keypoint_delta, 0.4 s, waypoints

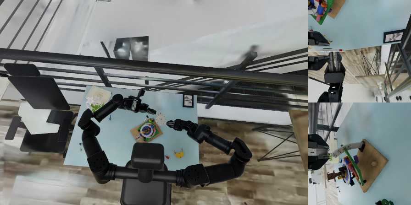R 141 1167 278, -72 66 24, -36 -6 -93, 14. L 15 1083 346, 80 58 -16, 55 -82 -18, 20. Camera 1427, 2 93 37, 100 -2 0

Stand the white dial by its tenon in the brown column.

R500498501495499487505501513 L533528492498500498504494496
